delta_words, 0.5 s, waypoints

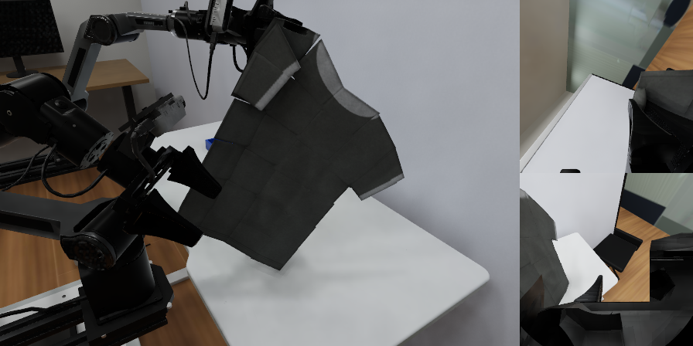R -74 252 349, 80 58 -14, -12 -8 -99, 100. L 51 78 601, 68 -7 -73, -23 93 -30, 12. Camera 602, 0 50 87, 100 0 0

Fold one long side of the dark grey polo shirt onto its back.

L left 5 up 16 away 2 tipnear 1 tipright 1 close 12
